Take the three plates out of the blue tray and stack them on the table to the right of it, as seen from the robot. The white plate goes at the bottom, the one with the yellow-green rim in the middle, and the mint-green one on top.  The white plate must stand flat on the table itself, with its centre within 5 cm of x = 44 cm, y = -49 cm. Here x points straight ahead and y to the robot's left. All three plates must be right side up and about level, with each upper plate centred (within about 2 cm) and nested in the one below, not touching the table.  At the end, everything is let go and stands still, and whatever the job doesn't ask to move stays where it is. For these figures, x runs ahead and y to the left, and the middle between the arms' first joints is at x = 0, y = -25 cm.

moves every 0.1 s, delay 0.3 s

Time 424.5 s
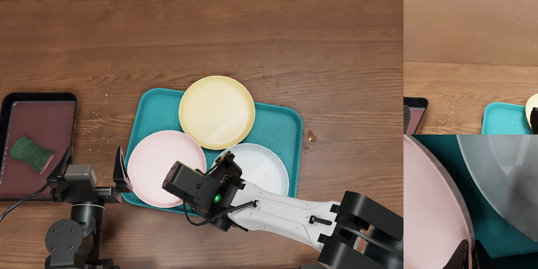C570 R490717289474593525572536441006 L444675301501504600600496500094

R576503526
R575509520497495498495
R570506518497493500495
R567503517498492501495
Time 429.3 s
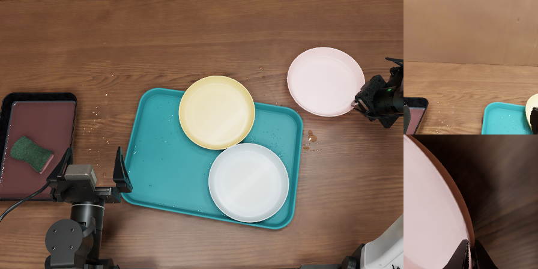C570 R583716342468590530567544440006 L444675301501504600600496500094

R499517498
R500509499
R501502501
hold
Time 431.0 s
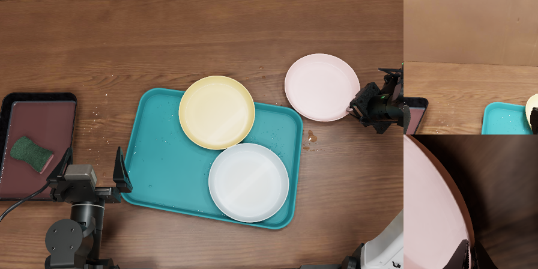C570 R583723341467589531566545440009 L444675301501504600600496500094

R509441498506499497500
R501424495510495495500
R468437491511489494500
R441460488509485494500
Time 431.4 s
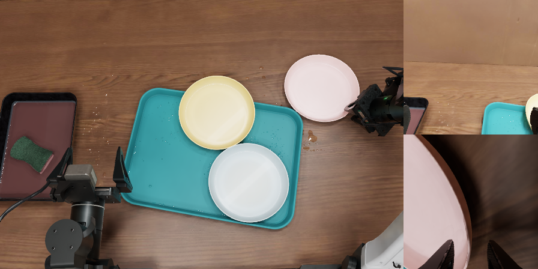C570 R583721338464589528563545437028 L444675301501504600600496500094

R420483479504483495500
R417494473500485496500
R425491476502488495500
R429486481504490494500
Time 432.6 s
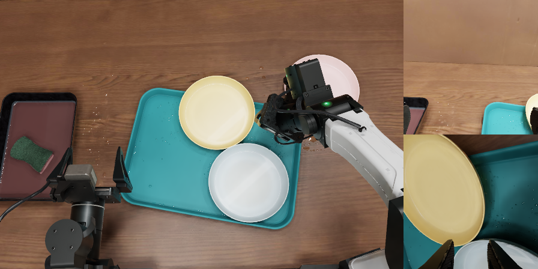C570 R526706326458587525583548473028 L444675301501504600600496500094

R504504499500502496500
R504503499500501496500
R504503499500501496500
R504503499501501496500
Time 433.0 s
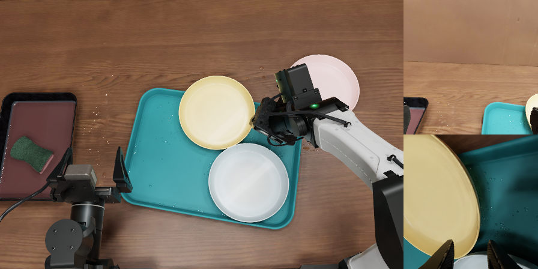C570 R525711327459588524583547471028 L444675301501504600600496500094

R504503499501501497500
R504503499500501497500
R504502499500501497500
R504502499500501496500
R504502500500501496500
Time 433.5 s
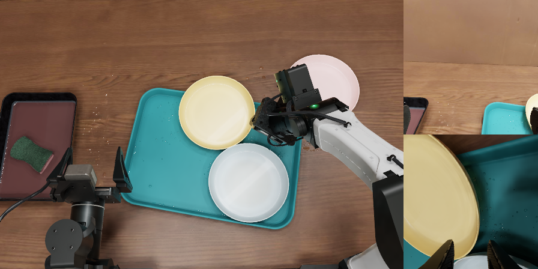C570 R525711327459588524583547470028 L444675301501504600600496500094

R504502500500501496500
R504502500501501497500
R504502500501501497500
R504502499500501497500
R504502499500501496500
R504502499500501496500
R504502499501500497500
R504501499501500497500
R504502499500500497500
R504502499500501496500
R504502499501501496500
R504502500501501496500
R504502499500500497500
R504502499500500497500
R503507501502500497500
R503514503503501497500
R502520503503501496500
R502524500502500496500
R500521501502500496500
R499519501501501496500
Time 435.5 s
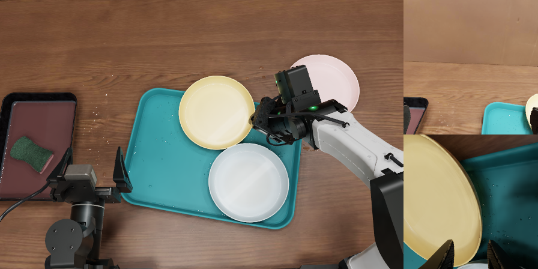C570 R524713328459587527583548471028 L444675301501504600600496500094

R498516502500501496500
R497514502500501496500
R499509502500501496500
R501504502501501497500
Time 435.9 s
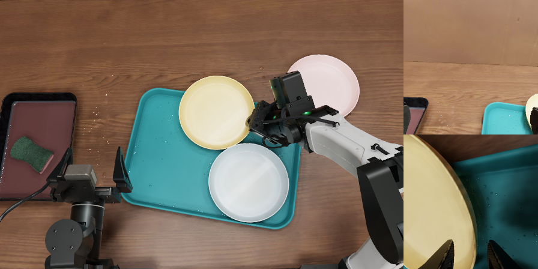C570 R523719330458586529583549473028 L444675301501504600600496500094

R502500503502501497500
R502499503502501497500
R503500503502501497500
R503500503502501497500
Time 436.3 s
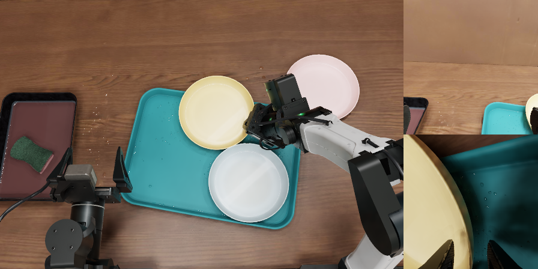C570 R522722329459587527583548473028 L444675301501504600600496500094

R503500503502501497500
R503500502501501497500
R503500502501501497500
R502500502501501497500
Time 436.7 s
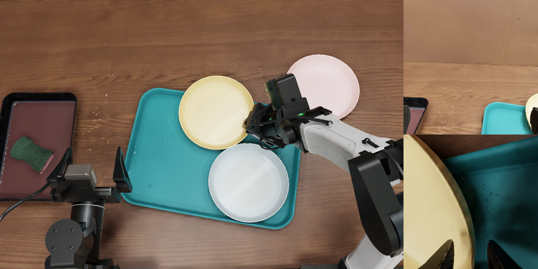C570 R521722329459587528583548473028 L444675301501504600600496500094

R502500502501501497500
R502499502
R501499501
hold
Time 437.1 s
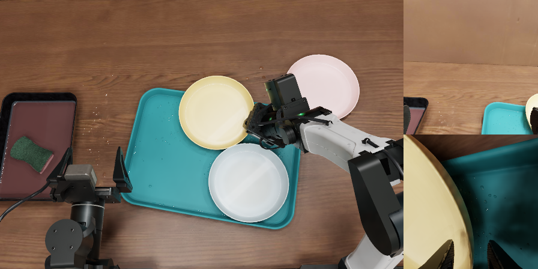C570 R522722330460587528583548473028 L444675301501504600600496500094

hold
R501499502
R501499501
R501499502
R501499501
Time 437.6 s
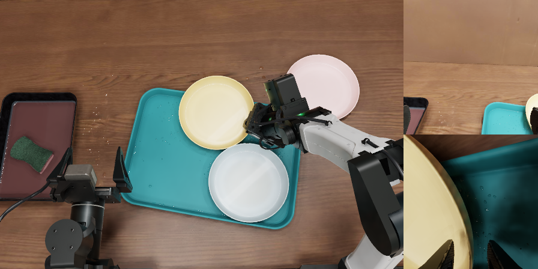C570 R522722330460587528584547472028 L444675301501504600600496500094

R501499501
hold
hold
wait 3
R500498502
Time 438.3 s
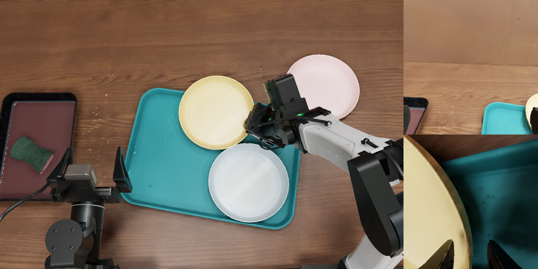C570 R522722330461587529584547472028 L444675301501504600600496500094

R499498502
R499498502
R499498502
R499497502501500501471
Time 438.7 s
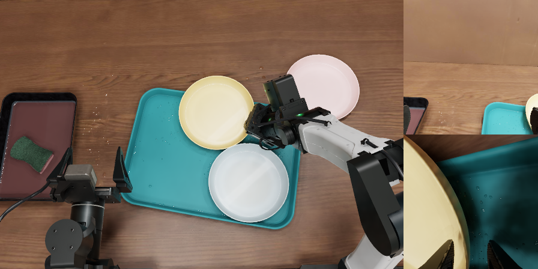C570 R522722329462588529585546472028 L444675301501504600600496500094

R499498502501500501471
R499497502501500501491
R499498502
R499498502
R499498502
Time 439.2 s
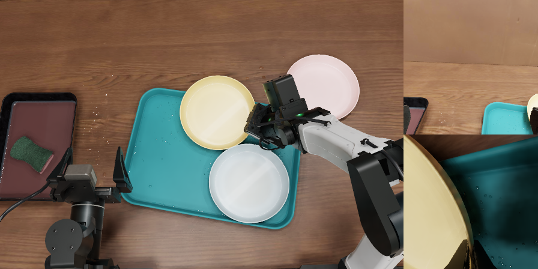C570 R522723329462588529585545472004 L444675301501504600600496500094

R498483506
R496469510502500501496
R498448513504500502496
R499429517506501503496
R521433520507504505496
R543448521506507505496
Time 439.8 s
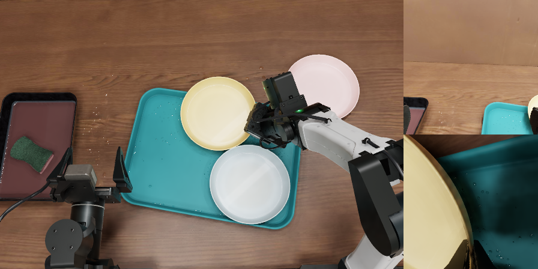C570 R523721328464590525585542470004 L444675301501504600600496500094

R565473515502509504496
R569485511501508504496
R567485510502507505496
R566484508502506505496
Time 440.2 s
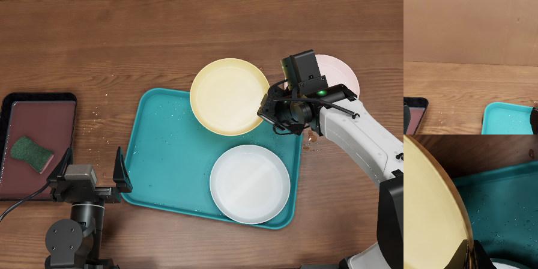C570 R532706332466590527583543463004 L444675301501504600600496500094

R566482509503505505496
R566481512504505505496
R564486514504505505496
R562494512502504504496
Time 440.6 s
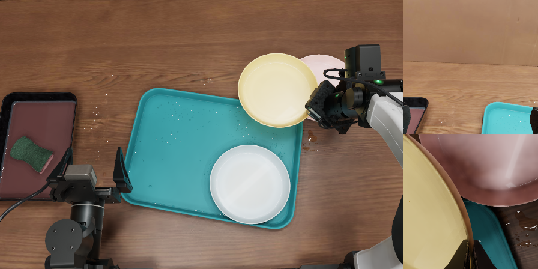C570 R557706334468591526575541448004 L444675301501504600600496500094

R542507514502502504496
R524517517503500503496
R505520517503498503496
R496518515503498503496
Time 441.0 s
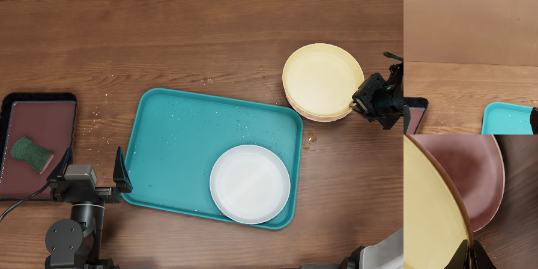C570 R580704337469591528567542439004 L444675301501504600600496500094

R496507511504498503496
R494501507503498503496
R494499503502499503496
R495499503502499503496
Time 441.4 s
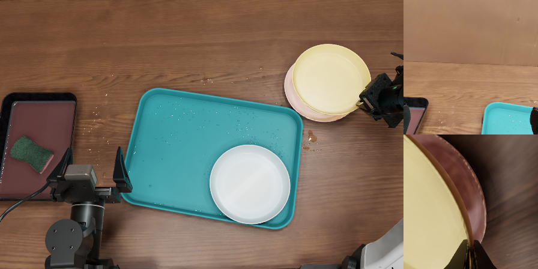C570 R584712340470591529566542438004 L444675301501504600600496500094

R495499503502499503496
R495499502502499503496
R495500502502499503496
R495500502502499503496
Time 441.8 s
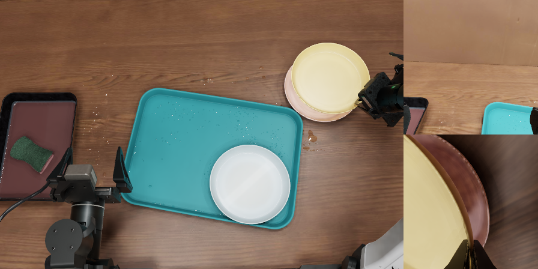C570 R584712341470591530567542439004 L444675301501504600600496500094

R495500501501499503496
R495500501501499504496
R495500501501499504496
R495500500501499504496
R495500501501499503496
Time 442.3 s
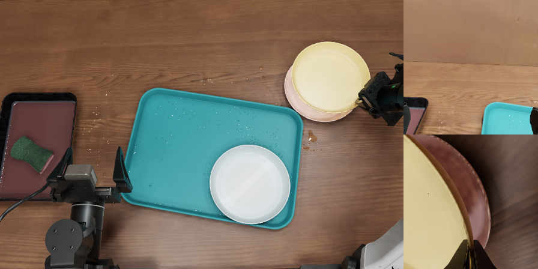C570 R584712342470590530567543439004 L444675301501504600600496500094

R495500500501499503496
R495500500501499503496
R495500500501499503496
R495500500501499503496
R495500500501499503496
R495500500501499503496
R496501500
R497501499
R498502499
R499502499
R499502499
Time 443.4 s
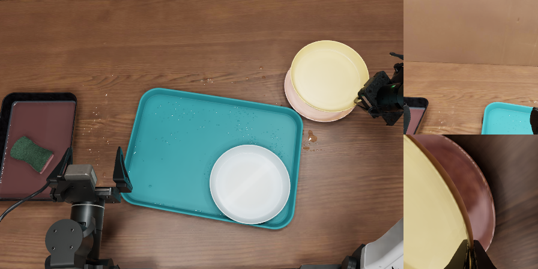C570 R583711342468589531566545440004 L444675301501504600600496500094

R499502499
R498509498
R498517497498500500496
R497524495497500499496
R497526495496500499496
R499519495497500499496
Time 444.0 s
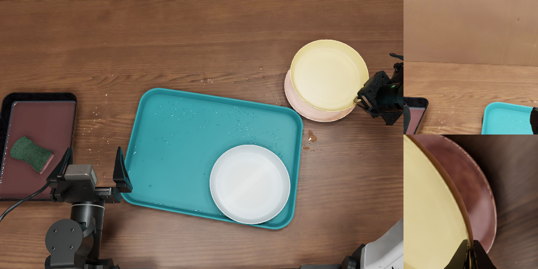C570 R583712342468589532566546441004 L444675301501504600600496500094

R501511496497501498496
R502505497
R503503498
R503503498
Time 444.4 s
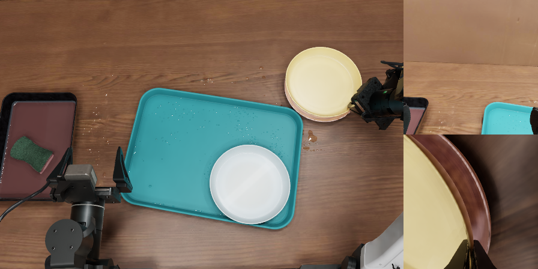C570 R582718342467589530567545440004 L444675301501504600600496500094

R503503498
R503503498
R503503498
R503503498
R502503498
R501502499
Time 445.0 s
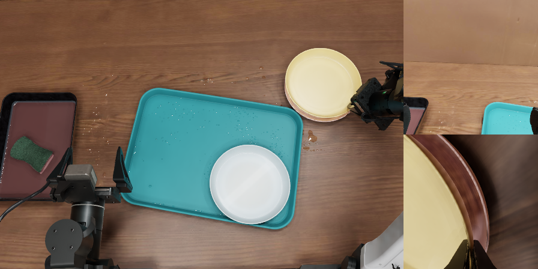C570 R582718341468590530567544440004 L444675301501504600600496500094

R501502499
hold
hold
R502497501501500500525
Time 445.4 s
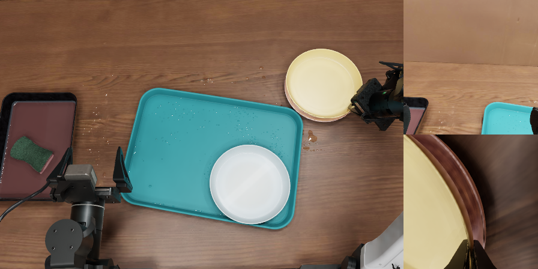C570 R582719341469590529567543439004 L444675301501504600600496500094

R503493502502500500525
R508477502503501500517
R513460501504501500500
R507442496506491499500
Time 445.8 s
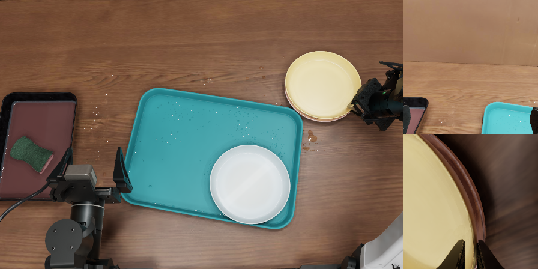C570 R582719341469590529567543439019 L444675301501504600600496500094

R504426496510482498500
R485439494511466498500
R469461491511456499500
R459482487509449500500
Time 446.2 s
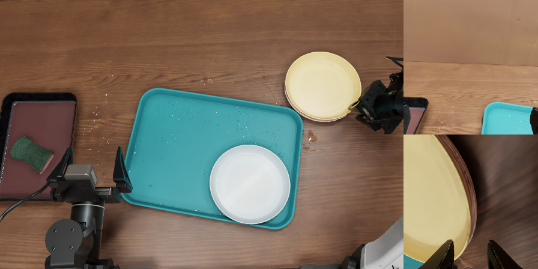C570 R582713336466591522568540438028 L444675301501504600600496500094

R450490486508445501500
R451493488508444502500
R452497487506444503500
R454497487506445504500
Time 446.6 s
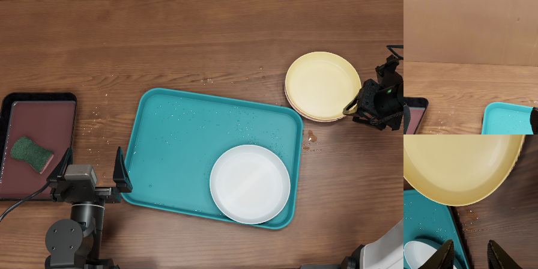C570 R573703329459591508586542469028 L444675301501504600600496500094

R457495488507447504500
R461499488507451503500
R463504488507455503500
R471515488505467502500
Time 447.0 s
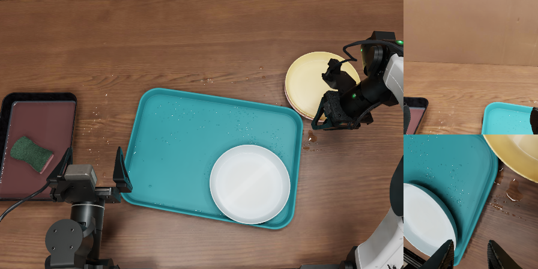C570 R556703321457589482587546519028 L444675301501504600600496500094

R477524488504478502500
R486526489502488501500
R491525487499493500500
R496515491499496500500
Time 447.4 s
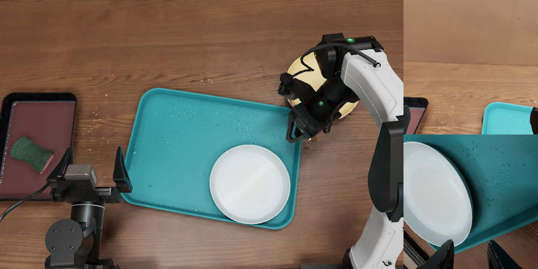C570 R543706315465588469570547555028 L444675301501504600600496500094

R499507495
R500502497
R500501498
R500501498
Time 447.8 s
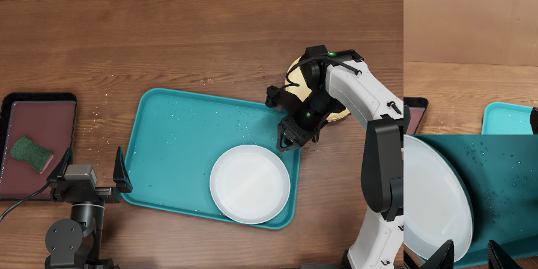C570 R540713312467589468566546560028 L444675301501504600600496500094

R500501498
R500501498
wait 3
R498506497
R496511495501500499500
R495515493
R494515491500501498500
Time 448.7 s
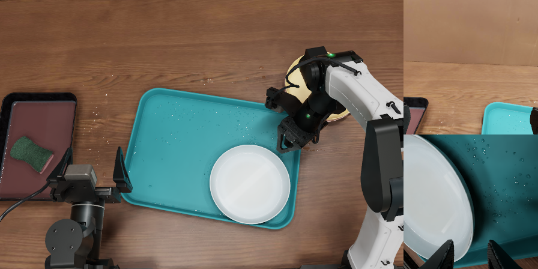C570 R540714312467589468565546560028 L444675301501504600600496500094

R495514493
R496513494
R497511496500503498500
R497512496499503499500
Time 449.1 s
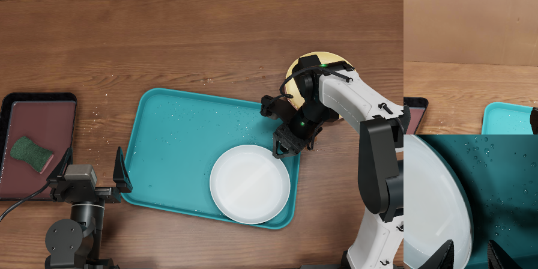C570 R538719310468589469563545563028 L444675301501504600600496500094

R498508496498502499500
R500504497498502499500
hold
hold
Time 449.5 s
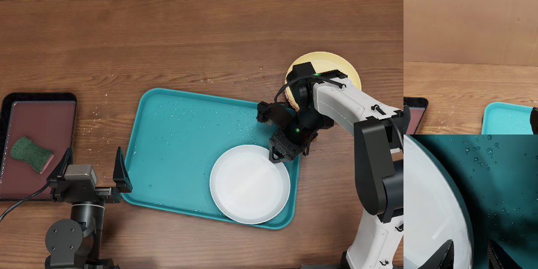C570 R537723308468590470564544563028 L444675301501504600600496500094

hold
hold
R500500501499502499471
R500500501500502500471
R500500501500501500491
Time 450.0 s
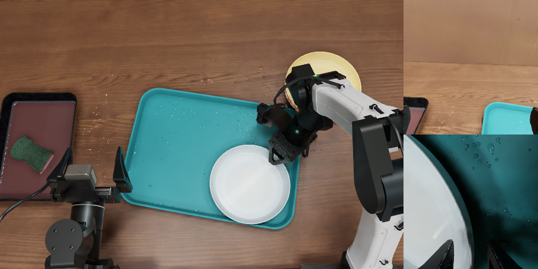C570 R537724308469590469564544563028 L444675301501504600600496500094

R500500500500501500495
R500500501500501500495
R500500500500501500495
R499481506502501500495
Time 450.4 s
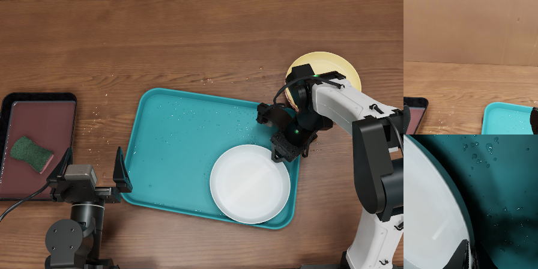C570 R537724308469590469565544562005 L444675301501504600600496500094

R498463511504501501495
R508444519506508502495
R516430530509515503495
R536442538508528503495
R553461543506539503495
R562476540503545503495
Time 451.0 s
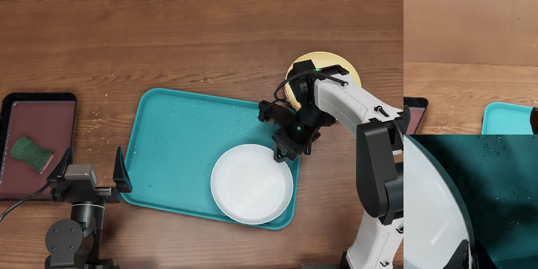C570 R538716308469589467567545559005 L444675301501504600600496500094

R562479539502547503495
R560476544504547503495
R561473548504548503495
R561475548504548504495
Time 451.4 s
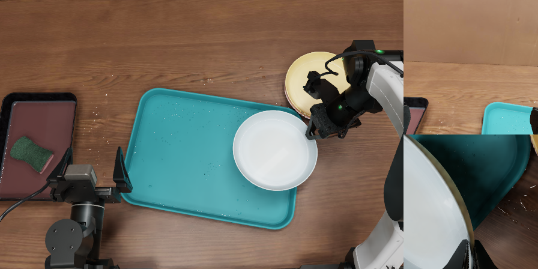C570 R556708318460590483585543529005 L444675301501504600600496500094

R561479547503548504495
R545494541502540505495
R529506537501533504495
R509513526500521505495
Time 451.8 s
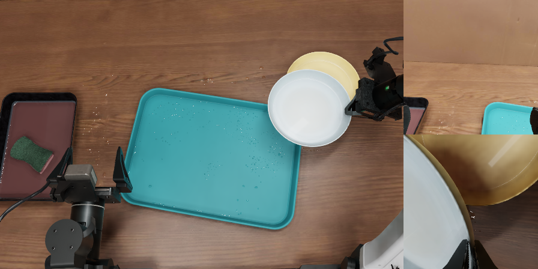C570 R577703333459591507590542486005 L444675301501504600600496500094

R498515517500513505495
R496507509500507504495
R494503503499503504495
R495499502500502503495
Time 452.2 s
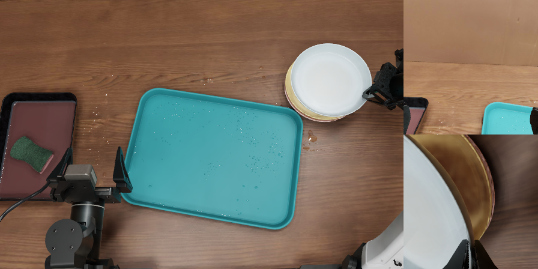C570 R587707343463590522581543460005 L444675301501504600600496500094

R496498502501501503495
R496497502
R497496502
R497496502
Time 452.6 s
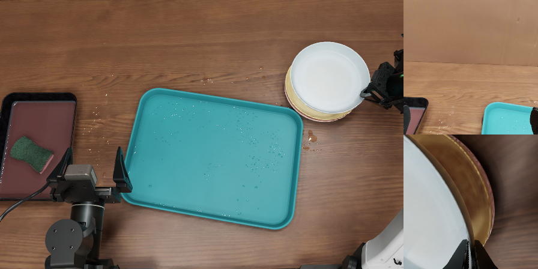C570 R586709344463590522579543456005 L444675301501504600600496500094

R497496502
R497496502
R497496502
R497496502
R497497502
R498497502
R499498501
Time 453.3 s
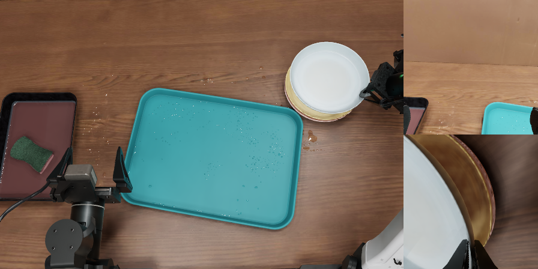C570 R586709344462590522578544456005 L444675301501504600600496500094

R500498501
R500498501
R500498501
R500498501
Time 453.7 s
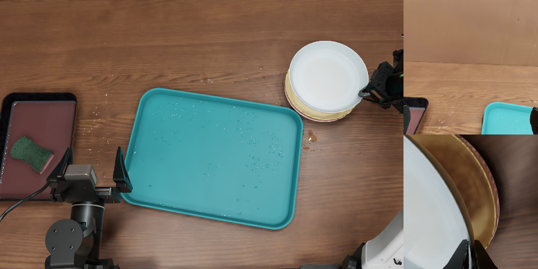C570 R585709345461589523578545456005 L444675301501504600600496500094

R500498501
R500498501
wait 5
R501506501
R500514500
R499521497
R498526494497500500495
R499521495496500500495
R498516495496500500495
R499510496497500500495
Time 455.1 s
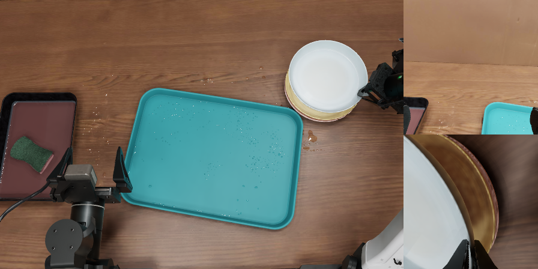C570 R585711346462589526578546458005 L444675301501504600600496500094

R500508496
R500508496
R500508496
R500508496
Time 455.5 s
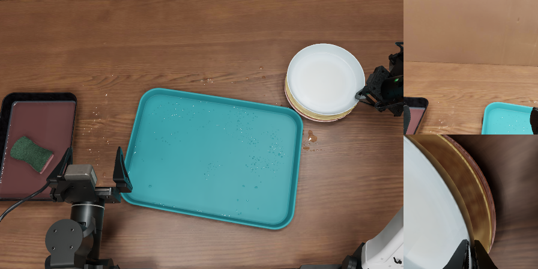C570 R585714345461589525578546457005 L444675301501504600600496500094

R500508496
R500508496
R500508496
R500507497
R500507497
R501507497
R500507497
R500507497
R500507497
R500507497
R501507497
R501506497
R501504498
R501504498
R501504498
R501504498
R501504498
R501504498
R501503499
R502497500500500499524
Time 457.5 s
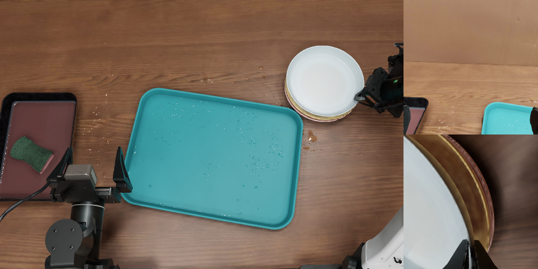C570 R585715345461589524578546457005 L444675301501504600600496500094

R504493502501501499524
R510478502503501499516
R515463502504501498500
R520445502505501498500
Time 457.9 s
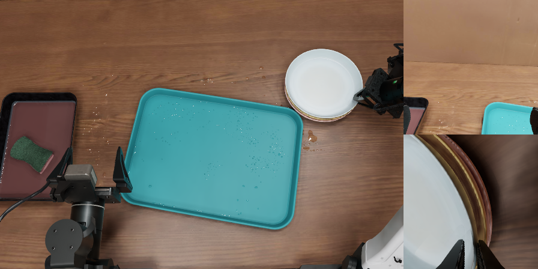C570 R585715345461589523578545456020 L444675301501504600600496500094

R527429504509500496500
R526431504510500496500
R521440504511498496500
R513459504509498496500
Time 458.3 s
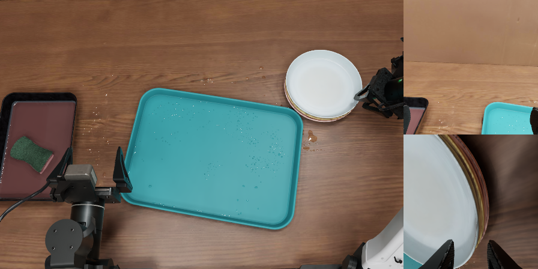C570 R586710342459590518576544453028 L444675301501504600600496500094

R508472504508498497500
R506477504507499497500
R506477504507499497500
R506477504506499498500
